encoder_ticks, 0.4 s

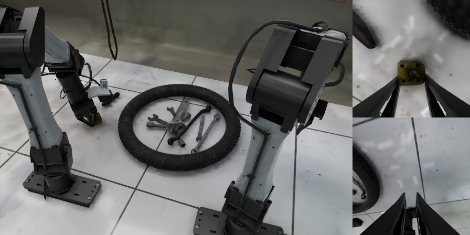R joints -21 92 75 -73 0 -6, 261 -330 134, -1 1 -100, -26 -97 -1, 22. L joints 19 93 48 -41 9 64, 257 293 20, 10 -13 -99, -71 -70 1, 50. Camera -339 -181 641, 72 21 -66, 28 -96 0
1810,3097,2899,1215,2045,1982,22,2264,3110,2592,1579,2148,2779,50

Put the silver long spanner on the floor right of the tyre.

1939,3099,2882,1233,2044,2064,22,2253,3085,2629,1510,2132,2767,64
